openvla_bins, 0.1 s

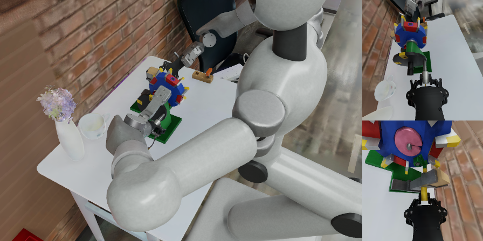R -85 -186 1381, -77 63 10, -63 -72 -30, 20. L -93 16 1120, 19 -6 98, 86 49 -13, 22. Camera 983, 0 -68 -73

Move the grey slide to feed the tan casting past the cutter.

128 128 128 128 128 128 0 128 130 130 128 128 128 0
